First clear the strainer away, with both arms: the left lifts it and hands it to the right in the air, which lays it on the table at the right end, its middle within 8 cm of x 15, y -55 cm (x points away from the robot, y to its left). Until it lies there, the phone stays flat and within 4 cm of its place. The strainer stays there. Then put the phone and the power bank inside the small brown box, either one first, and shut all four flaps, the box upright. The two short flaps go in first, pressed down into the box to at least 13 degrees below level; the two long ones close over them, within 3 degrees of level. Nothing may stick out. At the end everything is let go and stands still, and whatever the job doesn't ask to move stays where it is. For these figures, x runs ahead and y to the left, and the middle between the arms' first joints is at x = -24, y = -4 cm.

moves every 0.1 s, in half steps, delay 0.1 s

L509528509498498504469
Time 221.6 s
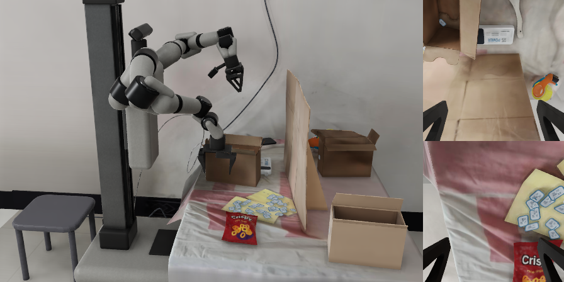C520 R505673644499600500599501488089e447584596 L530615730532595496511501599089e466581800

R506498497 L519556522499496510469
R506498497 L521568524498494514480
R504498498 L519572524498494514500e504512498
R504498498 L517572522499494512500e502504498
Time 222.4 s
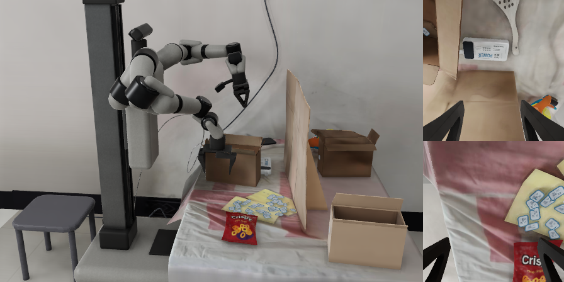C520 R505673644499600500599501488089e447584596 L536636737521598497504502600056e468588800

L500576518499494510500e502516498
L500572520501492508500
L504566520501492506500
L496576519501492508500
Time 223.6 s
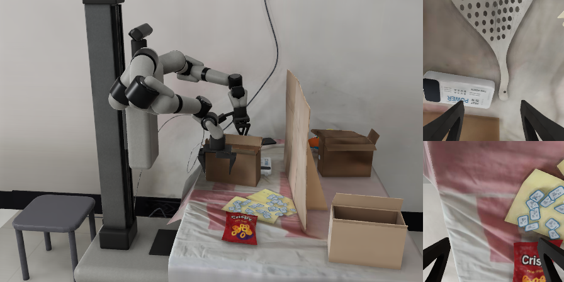C520 R505673644499600500599501488089e447584596 L535674745511599500491501600056e467606800

L493540511500494504500
L491536509500494504500
L495528509
L495524507
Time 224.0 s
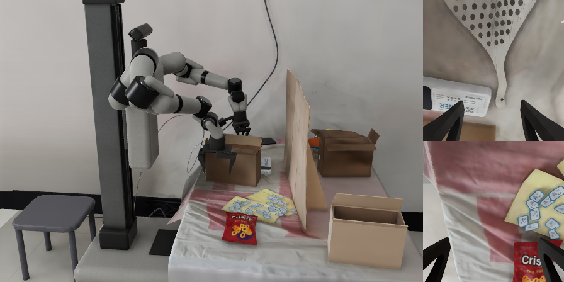C520 R505673644499600500599501488089e447584596 L535679746511599500489501599056e466608800

L495522507
L495522507
L497520508500496502500
L497520506
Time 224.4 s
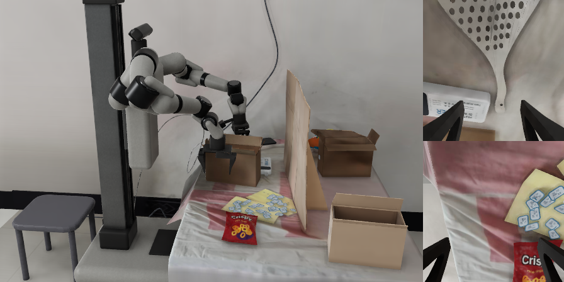C520 R505673644499600500599501488089e447584596 L534682746510599500488501599056e466610800

L497518506
L497514506
L497508506
L497508506
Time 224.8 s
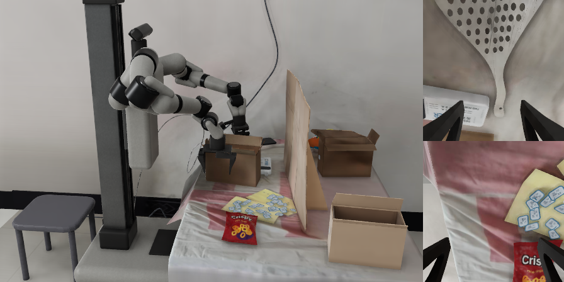C520 R505673644499600500599501488089e447584596 L534684746510599500488501599056e465611800

L496508504
L496508504
L499504506
L500502504
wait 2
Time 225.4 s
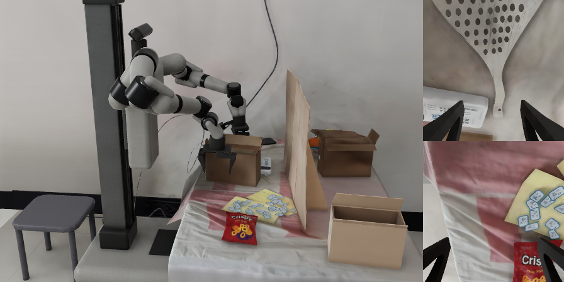C520 R505673644499600500599501488089e447584596 L534684747510600500487501599056e465611800

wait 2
L510528503503500490500
L523556508504502477500
L516566500502502478500
L509558493498502486500
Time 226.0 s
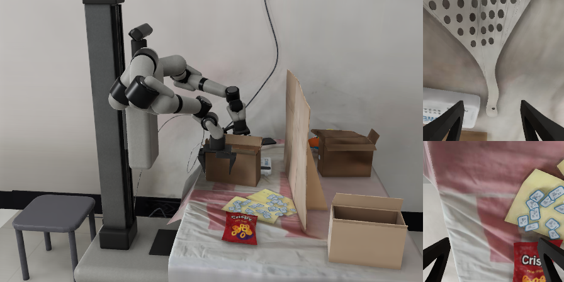C520 R505673644499600500599501488089e447584596 L538692750520598504487499599056e464616799

Re505482508 L515550494499502488500
Re505478509 L518544496499500492500
R508496499 L512542499
R506496503 L505526493498500502460
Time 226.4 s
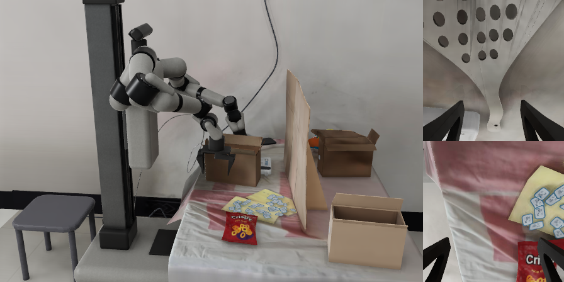C520 R504673643498600499599502487089e447582597 L541701750527596504487499599056e462624797

L499510492498502502460
L499500494498502500460
L498500498500502500467
L500498498500502500467
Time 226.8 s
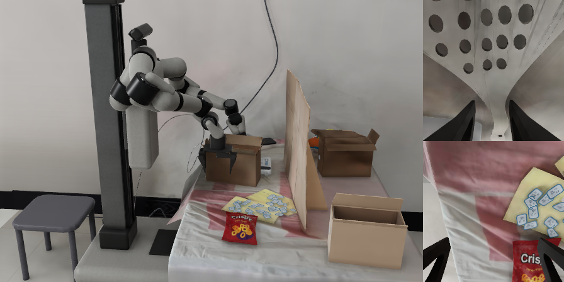C520 R505672644499600499599500487089e448582597 L541704749526596503487500599033e462627795

R496504500 L500498498500502500467
L500470500
L502440500500504500490
L506426501500506498490
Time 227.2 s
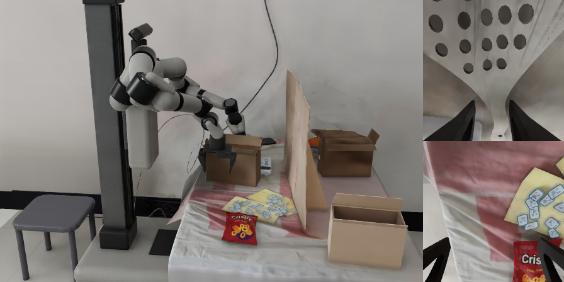C520 R505673644499600499599501487089e448581597 L540702748525597502488501599033e462625796

Re503486506 L519438510505518491490
Re505482508 L517458512507530491490
R506496497 L516456502505536491490
R506496499 L518448496505534491490
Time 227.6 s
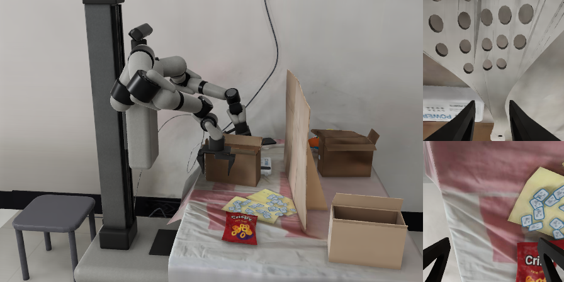C520 R504673644498600499599502487089e448580598 L542691750529596501503498600033e464618799

R522486516506490499466 L519440490503530490490
R544472529510482499466 L514442482503526490490
R558462534512480499478 L506450481503524492490
R561454542514476496500 L505438469503530492490
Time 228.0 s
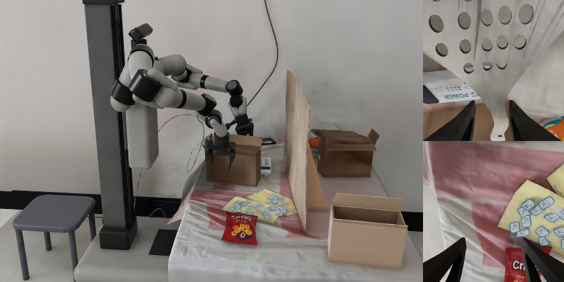C520 R510670648499600505600501495054e450579599 L545681747534594496523495597033e465614799

R562448551516470498500e530484515 L506424463503534490490
R563440559518468498500e532486517 L505414451501536488490
R561436562518470498500 L500416448503536488490
R553434562518468496500 L493424438503536488490
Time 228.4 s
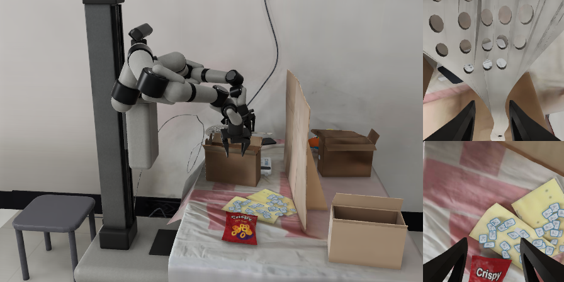C520 R523659658500599516599498516053e455578601 L545668740538592490544491589033e468610799

R547438563518468498500 L492426432500536486490
R540442556518472498500 L489440435499532488490
R536448550516476498500 L487452439499528490490e519482490
R525460544512480501500 L490462447501524492490e517474492
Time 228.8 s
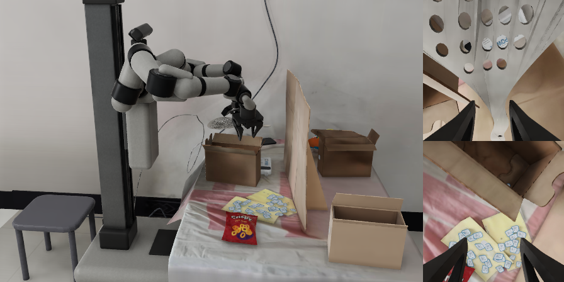C520 R534646669500596527593490535053e462579603 L542656728542589482563486576033e472609797

R525458545512480501500 L488462445501524490490
R523456548514478500500 L490460445499524488490
R525458544512480499500 L481468442499524492490
R511478527508488501500 L488482463499514494490e509472495
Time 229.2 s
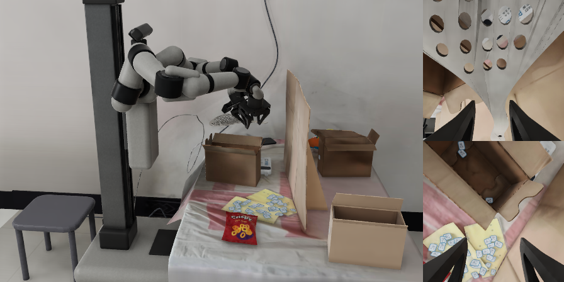C520 R540637677498594535587485547053e467580606 L540649718544587476573481565033e475607795

R507484523506490501500 L490484469499512494490e504460502
R507482523506490503500 L494480479501510494490
R511478523508490501500 L495478476499510494490
R506482521506490501500 L489488473500510496490
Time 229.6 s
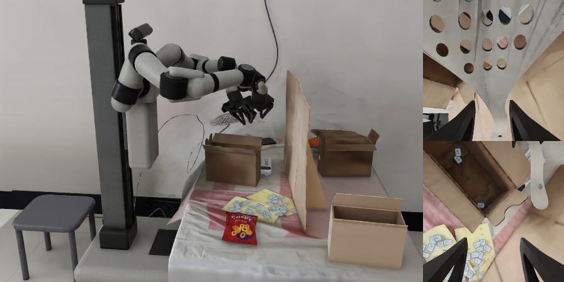C520 R543633681496592538583482553053e470582608 L538646713544585472578479559033e477603794

R504488516504492502500 L489492477500510496490e502470500
R502490516504494502500 L492492483500508496490e498460502
R502490514504496502500 L501484492500504496490
R501492512504496504500 L504486496
